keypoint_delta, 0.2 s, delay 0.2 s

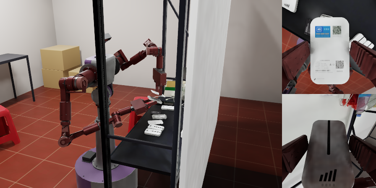R 92 666 1675, 93 -25 25, -26 2 97, 63. L 129 599 1686, 0 100 0, 27 1 -96, 62. Camera 816, 0 34 94, 100 0 0

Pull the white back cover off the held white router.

R500500500489500540511499460 L518448515498500506502500493
